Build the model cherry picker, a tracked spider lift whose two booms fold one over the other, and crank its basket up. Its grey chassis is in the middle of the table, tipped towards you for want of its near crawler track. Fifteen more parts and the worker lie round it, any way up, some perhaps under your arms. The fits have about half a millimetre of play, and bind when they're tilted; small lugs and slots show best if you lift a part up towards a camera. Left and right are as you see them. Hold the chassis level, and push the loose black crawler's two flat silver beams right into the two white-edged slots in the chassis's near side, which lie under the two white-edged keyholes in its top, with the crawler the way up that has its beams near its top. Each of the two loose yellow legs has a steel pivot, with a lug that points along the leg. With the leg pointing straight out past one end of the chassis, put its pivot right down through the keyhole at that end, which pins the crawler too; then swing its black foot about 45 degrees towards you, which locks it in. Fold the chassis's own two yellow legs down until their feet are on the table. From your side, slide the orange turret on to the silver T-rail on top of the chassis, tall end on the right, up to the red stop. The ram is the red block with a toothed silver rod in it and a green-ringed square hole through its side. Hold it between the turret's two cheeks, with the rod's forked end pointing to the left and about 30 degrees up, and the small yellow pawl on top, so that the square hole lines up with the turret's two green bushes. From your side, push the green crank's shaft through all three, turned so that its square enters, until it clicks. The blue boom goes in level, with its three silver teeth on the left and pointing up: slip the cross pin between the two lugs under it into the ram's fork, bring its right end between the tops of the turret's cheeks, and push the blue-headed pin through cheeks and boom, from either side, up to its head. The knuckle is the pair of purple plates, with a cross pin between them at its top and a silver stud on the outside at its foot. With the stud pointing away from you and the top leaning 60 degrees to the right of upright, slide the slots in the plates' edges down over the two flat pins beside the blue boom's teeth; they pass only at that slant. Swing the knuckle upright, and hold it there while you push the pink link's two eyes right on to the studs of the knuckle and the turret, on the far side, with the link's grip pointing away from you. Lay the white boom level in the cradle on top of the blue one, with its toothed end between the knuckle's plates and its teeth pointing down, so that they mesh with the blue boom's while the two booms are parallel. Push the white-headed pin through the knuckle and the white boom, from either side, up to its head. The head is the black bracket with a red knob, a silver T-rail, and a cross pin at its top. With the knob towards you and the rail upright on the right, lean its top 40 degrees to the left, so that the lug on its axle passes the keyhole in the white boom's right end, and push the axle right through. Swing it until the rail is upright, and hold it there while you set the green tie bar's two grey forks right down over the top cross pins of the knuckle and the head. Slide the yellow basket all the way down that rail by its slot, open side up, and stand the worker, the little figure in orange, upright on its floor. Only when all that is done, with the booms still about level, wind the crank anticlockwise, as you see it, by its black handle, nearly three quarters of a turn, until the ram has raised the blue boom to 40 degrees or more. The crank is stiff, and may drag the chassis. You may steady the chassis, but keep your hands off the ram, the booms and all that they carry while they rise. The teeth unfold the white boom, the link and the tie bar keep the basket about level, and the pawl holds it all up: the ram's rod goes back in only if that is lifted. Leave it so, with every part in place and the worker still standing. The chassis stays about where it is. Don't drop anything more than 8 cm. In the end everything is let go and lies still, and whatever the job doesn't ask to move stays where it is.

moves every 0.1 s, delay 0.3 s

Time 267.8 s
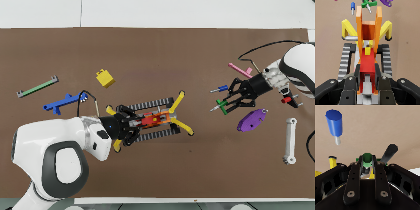C584 R574673273440571464552500414022e606569193 L489646252571569514521499402025e406548146

L492498498
L493497499500499500490
L494497500499498500490
L494497500
L494497500
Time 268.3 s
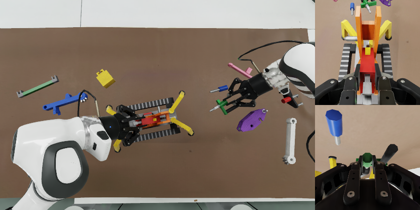C584 R574673273440571464552500414022e606569193 L489646252571569514520500402025e406548146

L494497500
L494497500
L494497500
L494497499
L494497499
L494497499
L494497499
L495498500
L497499500
hold
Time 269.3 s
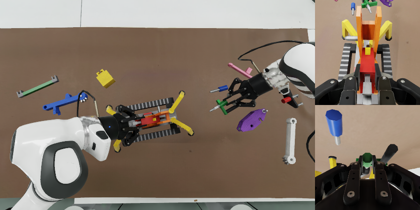C584 R574673273440571464552500414022e606569193 L488645252571569515521499402025e406548145

hold
hold
hold
hold
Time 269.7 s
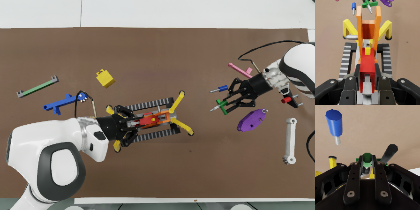C584 R574673273440571464552500414022e606569192 L487645252571569515522499402025e406547144

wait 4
R499492488502496500490
R498484477503492500490
R497479470506485499490
R497478466508479498490
R496480466508475498490
R496483468508473498490
R496486471507472498490
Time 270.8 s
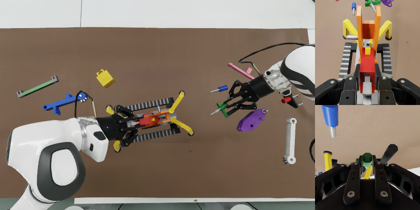C584 R573668268443573461560505420022e605565189 L487645252571569515522499402025e406547144

R497489473507472498490
R496489474506472498490
R496489474506472498490
R496489474505472498490
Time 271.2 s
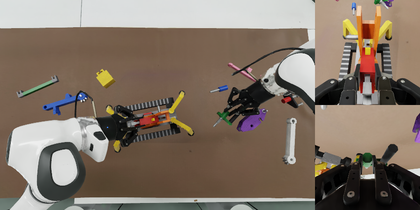C584 R571663259455577455579511440022e602561183 L487645252571569515522499402025e406547144

R495489475505472498490
R495489475504472498490
R495490476504471497490
R495490477504471497490
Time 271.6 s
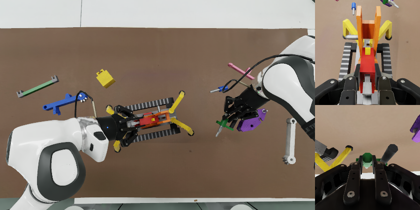C584 R568661252469581450593513465022e599558179 L487645252571569515521499402025e406547144

R495490477503471497490
R495490478503472497490
R495490479502472497490
R495490479502472497490
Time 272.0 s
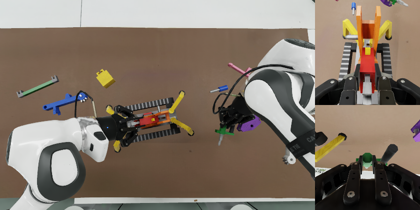C584 R564658246485583447599513493022e596556175 L487645252571569515521499402025e406547144

R495490480502471496490
R494491481501471496490
R494491481501471496490
R494491482501472496490
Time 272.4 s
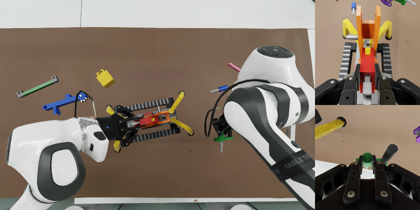C584 R561656239501585447597512521022e593554171 L487645252571569515521499402025e406547144

R494491483500472495490
R494490484500472495490
R494490485500471495490
R493491486500471495490
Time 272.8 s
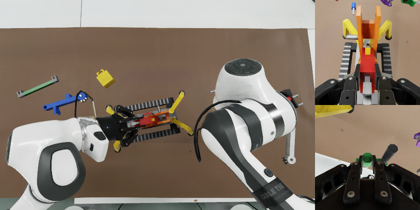C584 R557655233518585451587509548022e590552167 L487645252571569515521499402025e406547144

R493491486499472494490
R493491486499472494490
R493490487499472494490
R492490488498472494490
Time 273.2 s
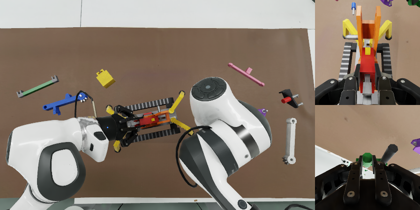C584 R552653228534584458570507571022e588551163 L487645252571569515521499402025e406547144

R492490489498472494490
R496491494499480495490
R497492496499482495490
R499491498499483495490
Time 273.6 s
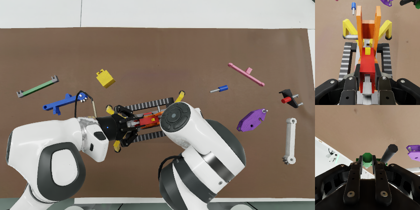C584 R548652223548582468548506587022e585551160 L487645252571569515521499402025e406547144

R498491498499483495490
R499492500500487495490
R499492500500488495490
R499492501500489496490
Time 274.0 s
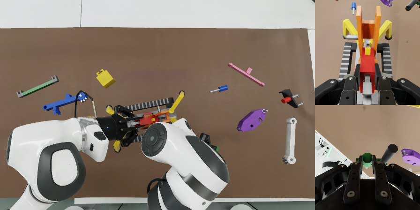C584 R546652220555580476533506594022e584551158 L487645252571569515521499402025e406547144

R498491500500488496490
R497491500500487495490
R498491500500488495490
R500491502500491496490
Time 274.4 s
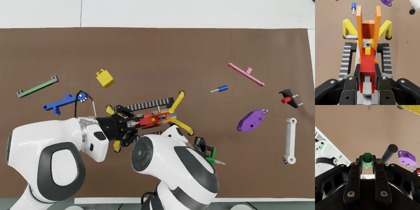C584 R544652218559578481523507597022e583550157 L487645252571569515521499402025e406547144

R502492504501495497490
R503492506501497498490
R504492507501498498490
R504492507501498498490
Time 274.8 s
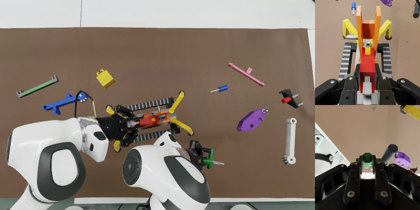C584 R542651217562577485514507599022e582550157 L487645252571569515521499402025e406547144

R502493505
R501495504
R499497503
R498498502
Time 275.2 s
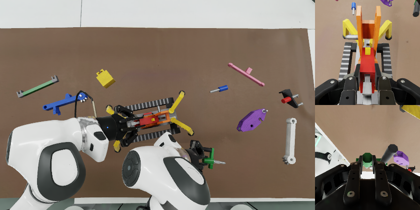C584 R544650218564576487513506599022e582550156 L487645252571569515521499402025e406547144

R498499502
R498500501
R498501501
R499501501
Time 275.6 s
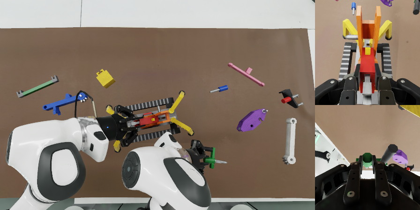C584 R544649218564576487512506599022e582550156 L487645252571569515521499402025e406547144

R499502500
R499502500
R499502500
R499502500
R499502500
R499502500
R499502500
R499502500
R499502500
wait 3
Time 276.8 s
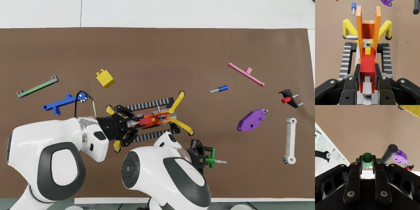C584 R544649218564576487512506599022e582550156 L487645252571569515521499402025e406547144

R494499497499492498490
R490498492498484496490
R486497489497478494490
R484497486497475493490
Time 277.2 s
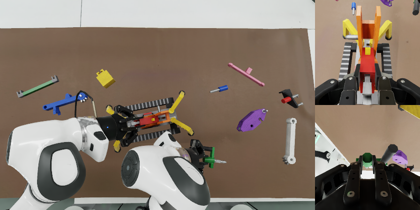C584 R543650218564576487512507599022e582550156 L487645252571569515521499402025e406547144

R484498486497474492490
R486499487497473491490
R487500487496473490490
R488500488496473490490
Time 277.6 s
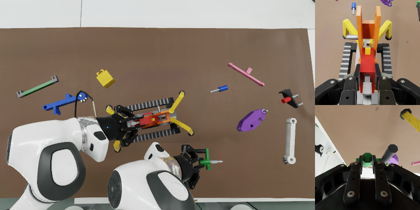C584 R537648215570572500489510599022e580551155 L487645252571569515521499402025e406547144

R488501488496474490490
R488500489496474489490
R488500490496474488490
R487501490496474488490
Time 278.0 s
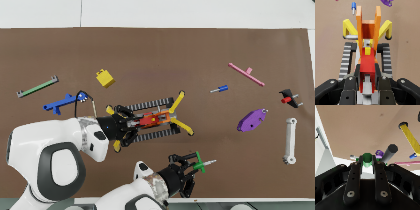C584 R532648212573566516464517592022e577551154 L487645252571569515521499402025e406547144

R486501490496474488490
R486501491496474487490
R486501492496474487490
R486501492496474486490
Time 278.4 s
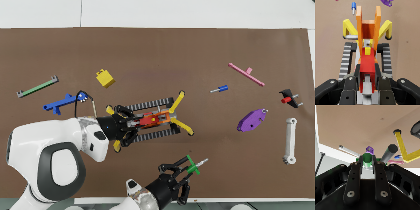C584 R526647209574559532444526579022e575552153 L487645252571569515521499402025e406547144

R486502493496475485490
R486502494497475485490
R485503495497476485490
R484503495496476484490
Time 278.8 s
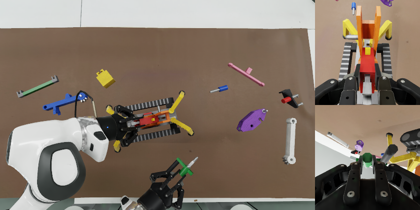C584 R520647207570553548430537561022e573552152 L487645252571569515521499402025e406547144

R484503496496476483490
R484503498496476483490
R484503499497477482490
R484504501497477482490
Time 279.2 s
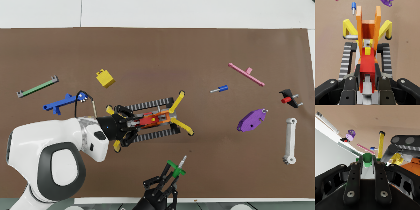C584 R514647206564546562424550541022e570553152 L487645252571569515521499402025e406547144

R484505503496477481490
R483505504496478481490
R483506507496478480490
R482508509495478480490
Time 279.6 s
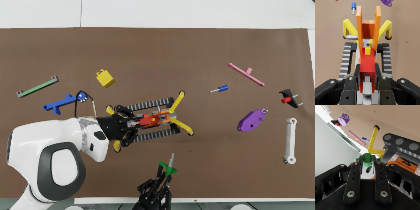C584 R508647206556539573427565522022e568554152 L487645252571569515521499402025e406547144

R482510514494479480490
R482511518494480480490
R485512526493486485490
R489513530492491490490
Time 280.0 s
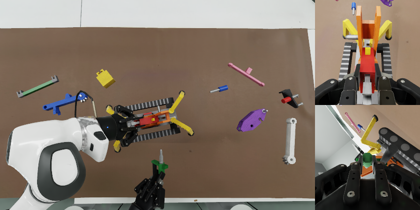C584 R501648210547533582439579504022e566556154 L487645252571569515521499402025e406547144

R491512531492496494490
R491510528493498496490
R492508518495498498490
R492507514497499499490
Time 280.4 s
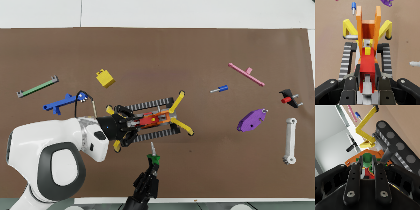C584 R498651217543533584449586492022e565557157 L487645252571569515521499402025e406547144

R493506511
R494505511498499500490
R495505512
R495505512498499501490
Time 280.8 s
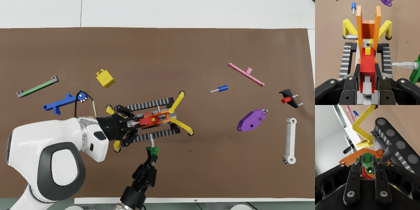C584 R496652223544536582450586490022e564558160 L487645252571569515521499402025e406547144

R495505512
R495505511498499501490
R495504509
R496504506
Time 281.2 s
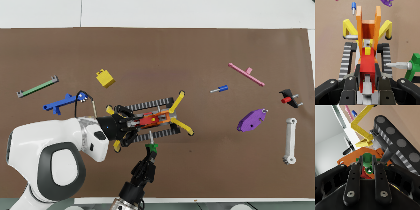C584 R496652226545537581449585490022e564559161 L487645252571569515521499402025e406547144

R496504504
R497504502
R497504501
R497504501
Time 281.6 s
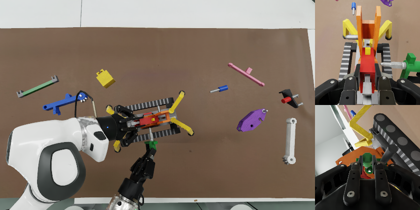C584 R495652228546538580448585490022e564560162 L487645252571569515521499402025e406547144

R497504501
R498503501
hold
hold
hold
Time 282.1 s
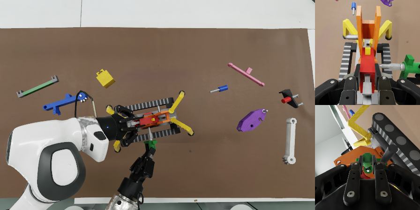C584 R495653228545539580448584488022e564560162 L487645252571569515521499402025e406547144

R501499498
R501499499
R502499500
R502498500
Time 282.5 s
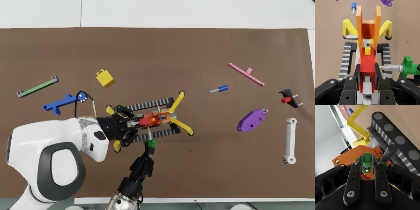C584 R494653228544539581448585487022e563560162 L487645252571569515521499402025e406547144

R502498500
R501498500
R501498500
R501498500
R501498500
R501498500
R501498500
R501498500
R501498500
R501498500
R501498500
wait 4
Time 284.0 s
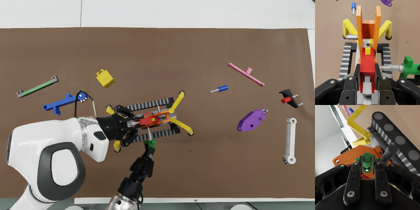C584 R494653228544539581449585488022e564560162 L487645252571569515521499402025e406547144

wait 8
L502501500
L502501501
L503501501
L503501501
L502501500
L502501500
hold
hold
R499501499501499501490
R498502499501498503490
R499501499501498503490
hold
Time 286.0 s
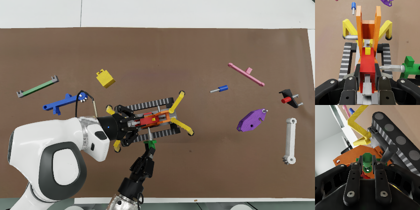C584 R495653228544538581448585488022e564559162 L488645252571569515521499402025e406548145

R500498501
R499498501
R499498501
R499499501
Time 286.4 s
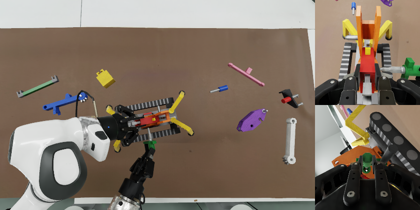C584 R495654227543539581446584488022e564559161 L488645252571569515521499402025e406548145

hold
hold
hold
hold
